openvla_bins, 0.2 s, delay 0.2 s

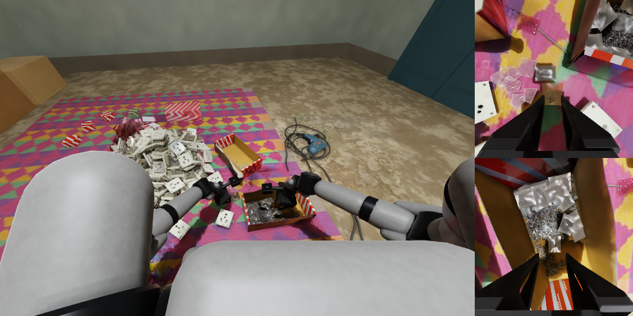R 188 205 742, -20 71 68, 8 -68 73, 45. L -47 200 813, 39 49 78, 45 64 -63, 28. Base. Camera 765, -1 -70 -72

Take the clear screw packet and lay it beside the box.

132 129 135 130 130 127 126 130 130 131 128 129 128 119 128 128 128
